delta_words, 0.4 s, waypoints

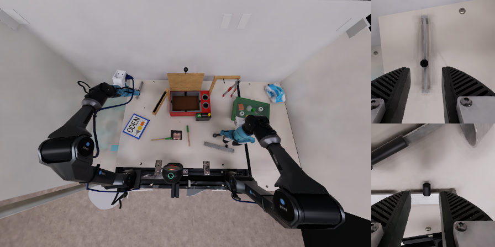R 261 635 74, -4 98 -17, 97 0 -25, 32. L -314 608 389, 11 82 57, 98 1 -20, 35. Camera 691, 1 96 28, 100 -1 0

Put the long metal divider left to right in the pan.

R right 0 close 1 L left 4 down 9 away 2 tipaway 0 close 1
